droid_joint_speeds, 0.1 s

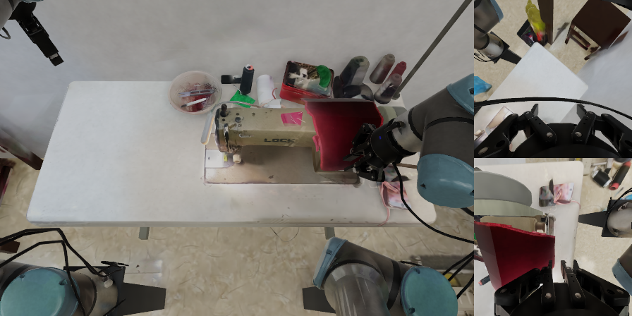R joints 67 -127 133 -95 -74 -114, 292 -275 212, 9 26 -96, -100 0 -9, 23. L joints 81 -88 88 -89 -90 42, 520 429 333, 0 0 -100, 77 64 0, 87. Camera 2 5 853, 43 -1 -90, 0 -100 1

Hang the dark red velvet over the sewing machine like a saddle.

[0.33, 0.22, -0.64, 0.40, -0.02, 0.34, 0.29, 0.00, 0.00, 0.00, 0.00, 0.00, 0.00, 0.00]
